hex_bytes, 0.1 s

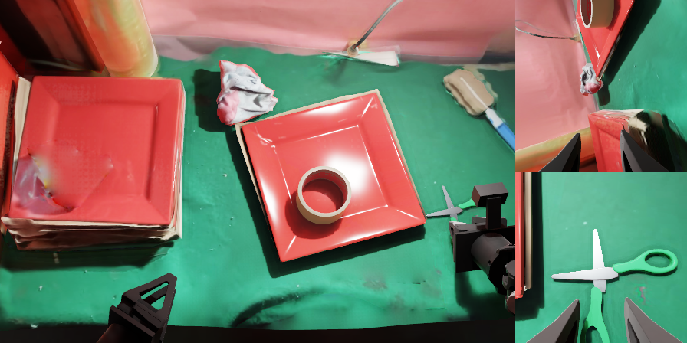R 344 917 233, -8 78 62, 99 0 13, 36. L -126 803 114, 48 40 79, -24 92 -32, 31. Camera 946, 0 94 34, 100 0 0

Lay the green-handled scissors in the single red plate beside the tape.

80180682680080080098F800800800800800800A82
